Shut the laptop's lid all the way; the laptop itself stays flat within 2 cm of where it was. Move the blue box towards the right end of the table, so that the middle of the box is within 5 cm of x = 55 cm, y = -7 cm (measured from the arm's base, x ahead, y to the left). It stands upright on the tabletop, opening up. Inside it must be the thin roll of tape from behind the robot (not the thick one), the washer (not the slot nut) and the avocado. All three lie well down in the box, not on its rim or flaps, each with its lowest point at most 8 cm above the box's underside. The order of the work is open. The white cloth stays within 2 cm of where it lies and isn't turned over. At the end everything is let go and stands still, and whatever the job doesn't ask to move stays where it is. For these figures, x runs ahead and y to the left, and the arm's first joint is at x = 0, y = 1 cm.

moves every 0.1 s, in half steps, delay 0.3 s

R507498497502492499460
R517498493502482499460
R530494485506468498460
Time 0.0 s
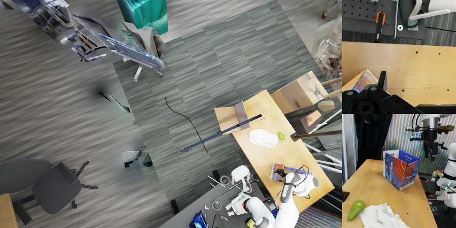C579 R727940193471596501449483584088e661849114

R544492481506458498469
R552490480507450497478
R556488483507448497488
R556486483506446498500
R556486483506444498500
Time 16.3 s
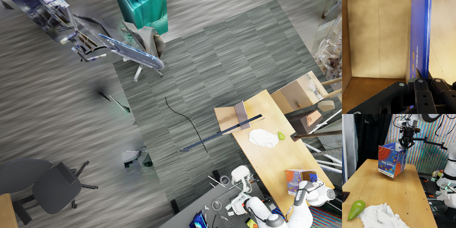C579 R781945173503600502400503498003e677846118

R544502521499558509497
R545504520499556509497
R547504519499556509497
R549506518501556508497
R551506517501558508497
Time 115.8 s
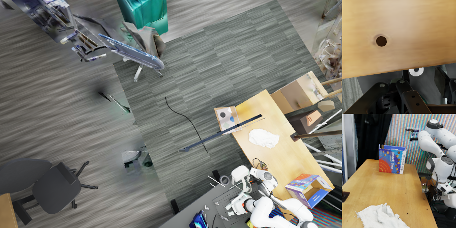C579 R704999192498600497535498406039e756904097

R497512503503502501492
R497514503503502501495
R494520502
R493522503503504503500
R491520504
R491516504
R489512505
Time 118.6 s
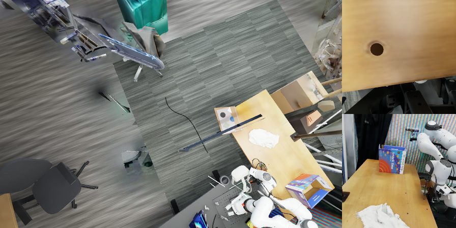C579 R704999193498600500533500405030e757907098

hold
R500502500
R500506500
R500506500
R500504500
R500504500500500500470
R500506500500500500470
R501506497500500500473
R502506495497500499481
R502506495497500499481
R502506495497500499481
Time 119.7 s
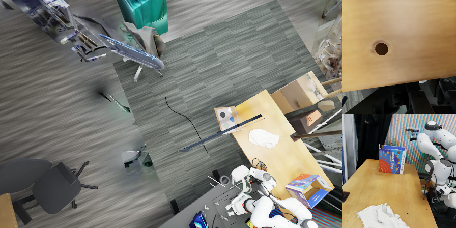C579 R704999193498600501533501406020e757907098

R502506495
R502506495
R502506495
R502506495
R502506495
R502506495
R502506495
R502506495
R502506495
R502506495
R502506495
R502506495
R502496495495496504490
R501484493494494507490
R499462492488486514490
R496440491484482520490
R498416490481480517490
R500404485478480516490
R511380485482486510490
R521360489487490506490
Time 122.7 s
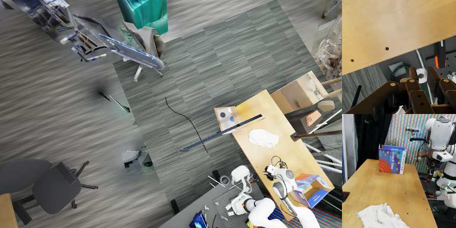C579 R720971196490599493512494401020e744894082

R603390451499554492490
R607396445499554492490
R596414446498546494490
R584432447494538496490
R572444450494534496490
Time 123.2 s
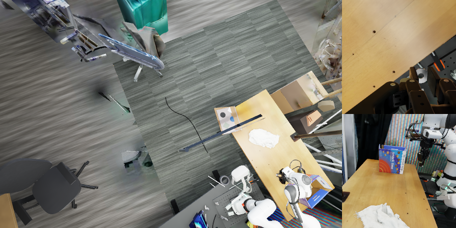C579 R740950193495600499477498403020e737891075

R547458458493524499490
R549464457492522497490
R556468452490522498490
R569468447489524496490
R558474453489520496490
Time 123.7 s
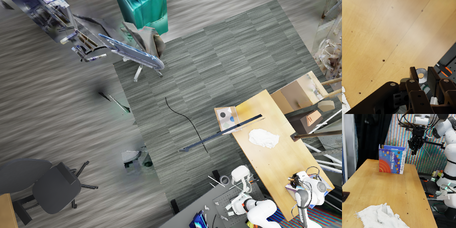C579 R758939186497600503455501411020e732891070

R564480451489520496490
R567486448489518496490
R578488443489520496490
R561488450489516496490
R562490447490514498490
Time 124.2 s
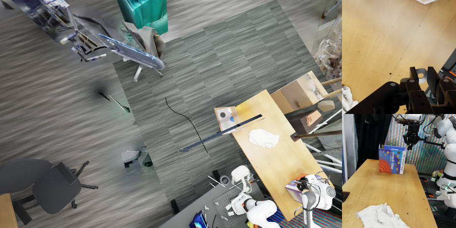C579 R770935180497600504444502417020e729890069

R567492443488514497490
R576492439488514497490
R562492447488510498490
R561490445490508498490
R567488443490510498490
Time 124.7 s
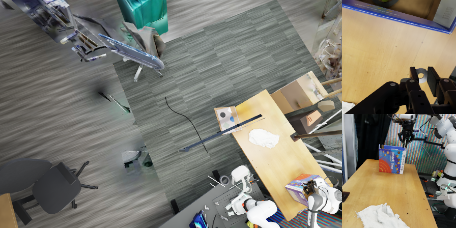C579 R783935173498600504434502425020e729890068

R575488437488510497490
R561486445488508498490
R560486448488508498490
R556484452488506498490
R555484455488506498490
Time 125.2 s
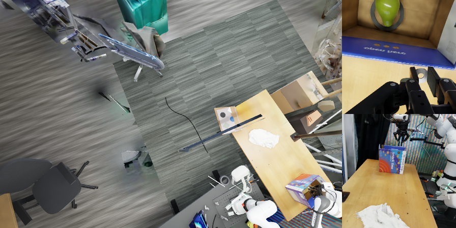C579 R797937166498600504427501432020e729890068

R549482462490504498490
R541482469490502498490
R531480476490500498490
R524480479490500498490
R520480481490498498490
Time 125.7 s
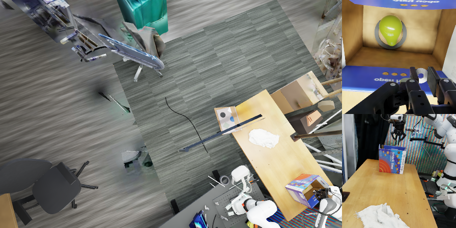C579 R808938159498600504422501438020e730890069

R517480480490498498490
R516480480490498498490
R516480480490498498490
R516480480490498498490
R513480484490496498490
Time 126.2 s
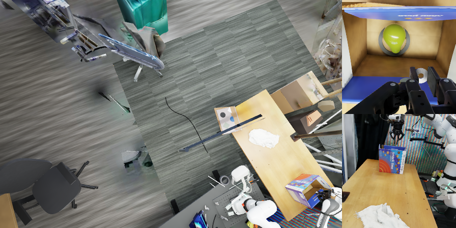C579 R813938156498600504420501440020e731890070

R507478486491496499490
R502478488491494499490
R500478489491494499490
R498478490490494498490
R495478489490494498490
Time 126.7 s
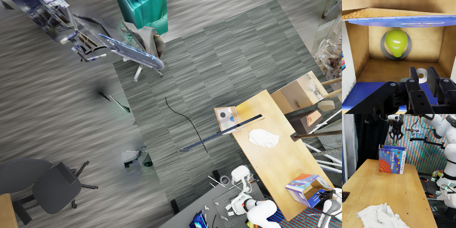C579 R815938155498600503419501442020e732890071

R496480491491496499490
R495484493494496501490
R495488498
R492494501
R493500503
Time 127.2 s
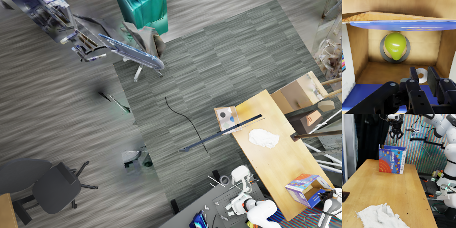C579 R816936154499600500420499440020e731888072

R494502502
R496504502
R498504501
R498504501
R500504500
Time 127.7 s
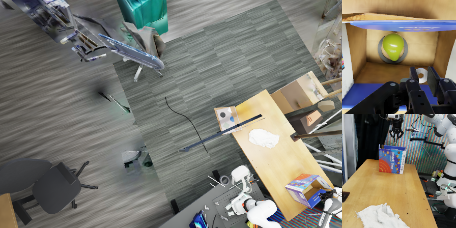C579 R815935153499600498420498440020e731886073

R500504500
R500504500
hold
hold
hold
hold
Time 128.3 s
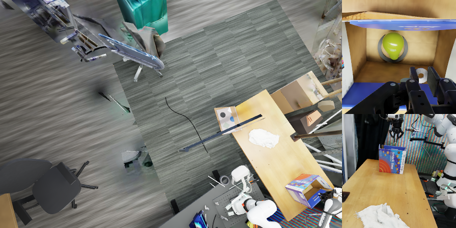C579 R815935154498600499420498440020e731886073

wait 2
R490522507
R480544515
R472570521
R470588526
R473598529502506495490
R482574523501506493490
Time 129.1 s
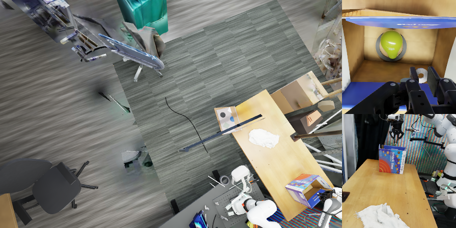C579 R814937154497600499421497439020e731887072

R488576518504506494490
R495580513504504494490
R498592512504504494490
R498572512504504494490
R496574515504504494490
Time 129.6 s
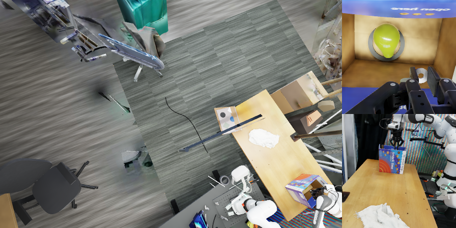C579 R809952157496600498421496439020e731891070

R494578518504504494490
R495590519502504495490
R495572519502504495490
R498570520504504494490
R499566522504504494490
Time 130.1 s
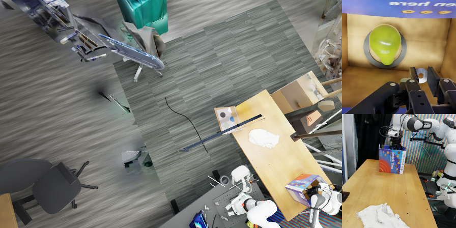C579 R808967158496600498421496439020e732895068

R501564522504504494490
R501560522502504495490
R501552523502502495490
R501540523502502495490
R503532523504504494490
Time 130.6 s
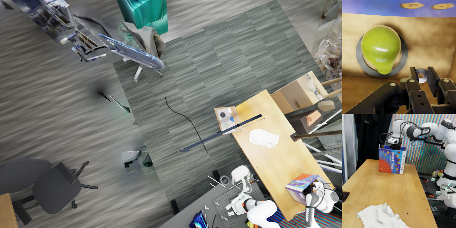C579 R807979158497600498421496439020e733899067

R502528521504504494490
R503526518504504494490
R503526518502502495490
R503526518502502495490
R502526521502502495490
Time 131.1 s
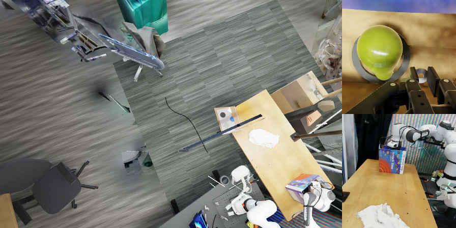C579 R807986158497600498421496439020e735902067

R503522518503504497490
R503518518503504497490
R504512515503504497514
R505510517502504495508
R505510517502504495508
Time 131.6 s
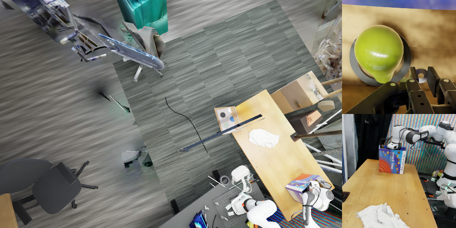C579 R807988158497600498421496439020e735903067

R504510515502504495500
R504508514
R502506510
R501502506
hold
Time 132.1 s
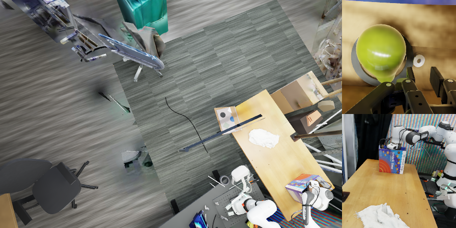C579 R807989160498600498420497440027e736903067

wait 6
R497474499
R497450499
R498408496500500500533
R495374489499500503533
R496354480497502503529
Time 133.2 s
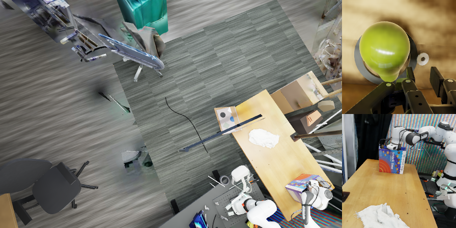C579 R808989161500600499420499440027e736903067

R500346474495500504520
R502348473495498504511
R502350473493496505500
R504350474494496507500
R506350473494496507500
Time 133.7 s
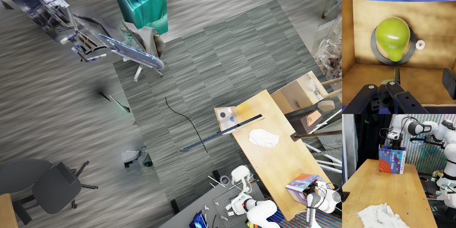C579 R808967162502600502419502442059e733898067

R518350471494496507500
R526350469494494507500
R526376474494494507500
R522400480494494507500
R511436489494494507500
